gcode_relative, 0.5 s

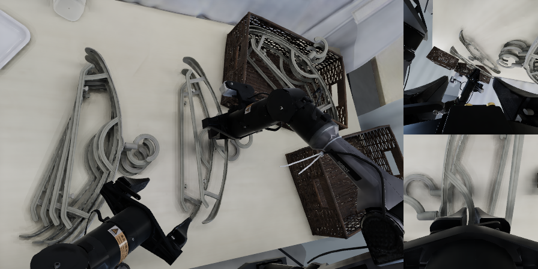R 353 -153 84, 1 15 -99, -3 99 15, 13. L 188 19 166, 37 -77 -52, 73 58 -35, 100. Camera 162 206 684, 26 -45 -85, -8 -89 45

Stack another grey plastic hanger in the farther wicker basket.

T1 G91 G1 X0.5 Y-0.5 Z-0.9 A0.0 B0.0 C0.0 S0.0
